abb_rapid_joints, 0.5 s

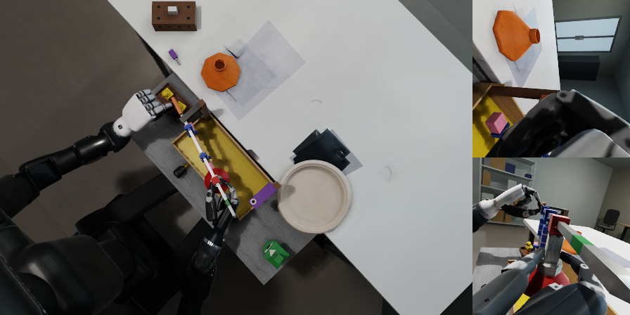R joints -13 -15 31 -4 13 2 -18, 413 -4 105, 29 95 11, 93 -31 21, 18, tips -10 89 177, -15 129 188, -23 87 125, -40 84 125, -57 84 116. L joints -9 22 -13 1 76 4 41, 450 228 142, 91 -34 -23, 20 -10 97, 0, tips 21 106 167, 22 136 171, 26 104 118, 46 107 114, 62 108 107. Camera 437 -63 1102, 6 8 -100, 80 -61 0
T_ROB_R: MoveAbsJ [-12.8,-15.3,31.1,-4.4,12.7,2.2,-18.2], vmax, fine, tool0;
T_ROB_R: g_MoveTo 17.7;
T_ROB_R: Set_thumb [-10.1,88.9,177.2];
T_ROB_R: Set_index [-15.3,128.6,187.6];
T_ROB_R: Set_middle [-22.6,86.9,125.2];
T_ROB_R: Set_ring [-39.7,83.9,125.0];
T_ROB_R: Set_little [-57.3,83.7,116.4];
T_ROB_L: MoveAbsJ [-9.1,22.1,-12.8,1.1,75.7,4.3,41.5], vmax, fine, tool0;
T_ROB_L: g_MoveTo 0.0;
T_ROB_L: Set_thumb [21.0,105.9,166.6];
T_ROB_L: Set_index [22.3,136.0,170.9];
T_ROB_L: Set_middle [25.8,104.4,118.1];
T_ROB_L: Set_ring [46.3,106.8,113.8];
T_ROB_L: Set_little [61.7,108.2,107.3];

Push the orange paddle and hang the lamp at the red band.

T_ROB_R: MoveAbsJ [-12.7,-15.0,31.2,-4.2,12.4,1.8,-18.6], vmax, fine, tool0;
T_ROB_R: g_MoveTo 36.6;
T_ROB_R: Set_thumb [-12.1,84.4,178.2];
T_ROB_R: Set_index [-16.1,134.1,188.4];
T_ROB_L: Set_thumb [21.0,105.0,167.0];
T_ROB_L: Set_index [22.3,136.5,171.1];
